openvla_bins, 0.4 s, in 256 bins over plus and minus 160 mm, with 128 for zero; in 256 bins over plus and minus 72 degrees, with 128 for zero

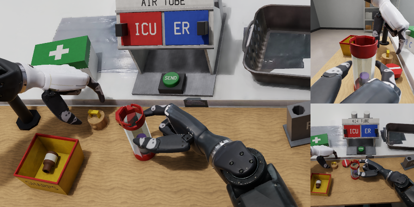R -34 49 814, -95 19 25, 2 -77 64, 41, tips 8 88 167, 8 148 177, -5 102 119, -25 104 120, -43 106 119. L -132 15 899, 35 69 64, 63 -67 38, 55, tips -18 79 167, -18 154 177, -2 100 118, 18 103 120, 36 106 119. Camera 693, -22 -61 -76

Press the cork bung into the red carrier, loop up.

128 128 128 128 128 128 0 128 128 128 128 128 128 128 128 128 128 128 128 128 128 128 130 130 129 128 128 128 147 128 128 128 128 128 128 128 128 128 128 128 128 128 128 128
